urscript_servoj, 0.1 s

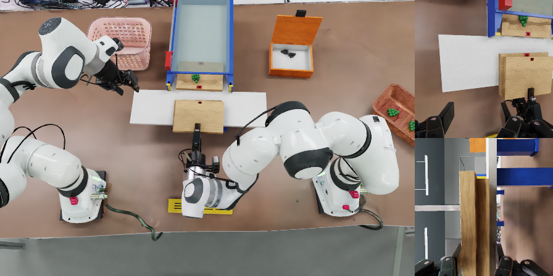R joints 87 47 13 -104 -85 78 -119, 193 40 143, 100 -6 -1, -1 0 -100, 46. L joints -24 -46 -10 -156 -28 118 -14, 265 277 332, -2 -35 -94, -5 -94 35, 66. Camera -304 -4 1267, 38 1 -93, -2 -100 -1
servoj([1.5120, 0.8142, 0.2356, -1.8147, -1.4851, 1.3608, -2.0708]) # right
rq_move(121) # right
servoj([-0.4159, -0.8107, -0.1697, -2.7250, -0.4871, 2.0521, -0.2523]) # left
rq_move(64) # left

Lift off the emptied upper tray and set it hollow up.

servoj([1.5249, 0.8172, 0.2472, -1.8070, -1.4719, 1.3389, -2.0775]) # right
rq_move(65) # left
